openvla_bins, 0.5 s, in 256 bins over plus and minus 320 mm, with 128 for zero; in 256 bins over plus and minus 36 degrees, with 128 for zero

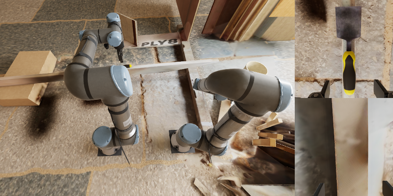R 628 35 1098, 43 60 68, 81 8 -58, 87. L -197 -303 1035, 0 49 87, -12 -86 49, 69. Camera 1060, 0 -49 -87

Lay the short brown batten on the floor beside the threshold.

129 130 130 128 128 128 255 128 128 128 128 128 128 203
